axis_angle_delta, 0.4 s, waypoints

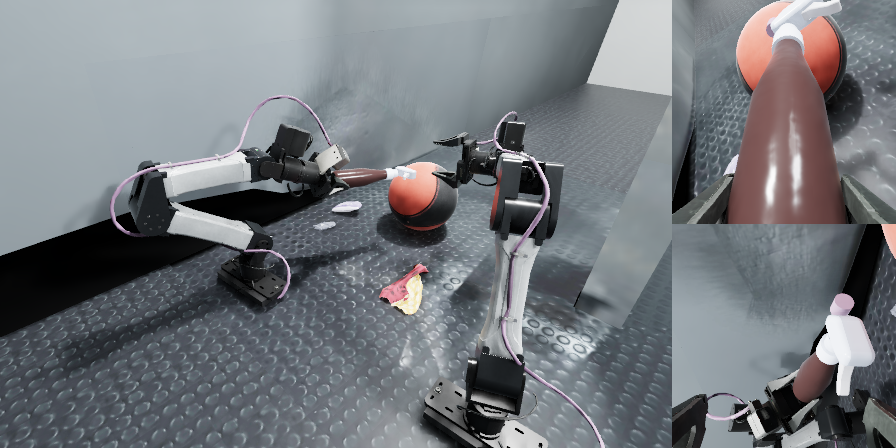R 437 41 299, -11 99 -12, -5 -12 -99, 78. L 261 226 245, 87 -29 -40, -45 -79 -40, 51. Camera -457 -352 691, 65 54 -54, 64 -77 0

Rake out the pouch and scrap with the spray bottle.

right position: 0.0 -0.1 0.3; rotation: 0.86 0.06 0.50 0.9; gripper: 7.7
left position: 0.5 -1.0 3.4; rotation: -0.31 -0.85 -0.43 8.3; gripper: 1.0
